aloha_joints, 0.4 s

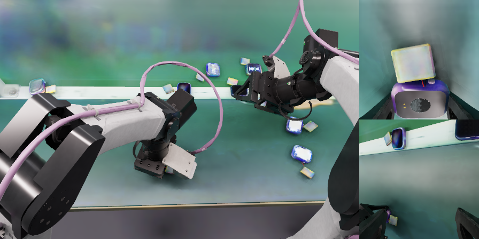R joints -13 104 75 -49 -36 -3, 382 -216 131, 30 53 -79, -1 -83 -56, 67. L joints -40 115 71 -46 -2 71, 270 8 14, 2 2 -100, -93 37 -1, 49. Camera -7 2 715, 50 -7 -86, -4 -100 6
[-0.706, 2.009, 1.241, -0.803, -0.030, 1.242, 0.55, -0.223, 1.807, 1.309, -0.860, -0.629, -0.056, 0.75]

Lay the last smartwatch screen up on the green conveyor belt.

[-0.707, 1.921, 1.354, -0.992, -0.031, 1.241, 0.47, -0.223, 1.807, 1.309, -0.860, -0.629, -0.056, 0.76]
